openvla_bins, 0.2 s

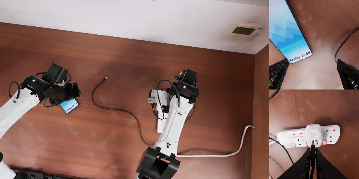R 145 68 863, -9 23 97, 21 -95 25, 7. L -294 33 906, 18 19 97, 94 -33 -11, 86. Camera 963, 0 -25 -97

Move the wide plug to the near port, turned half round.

128 128 128 129 126 124 0 106 125 134 113 105 102 250
